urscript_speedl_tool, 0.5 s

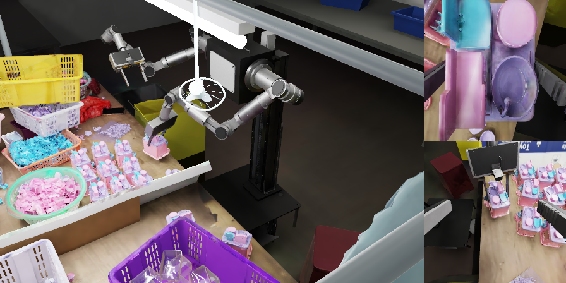R -381 911 1866, 41 64 -65, -84 0 -54, 92. L -286 1152 1695, -32 91 28, 66 0 75, 77. Base. Camera 1278, 0 56 83, 100 0 0

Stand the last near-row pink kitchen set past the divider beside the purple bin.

speedl(in_tool([0.000, 0.000, 0.000, 0.00, 0.00, 0.00]), a=5) # right
rq_move(0) # right
speedl(in_tool([0.004, 0.001, -0.012, -0.01, 0.00, -0.01]), a=5) # left
rq_move(153) # left
set_base([0.000, 0.000, 0.000])
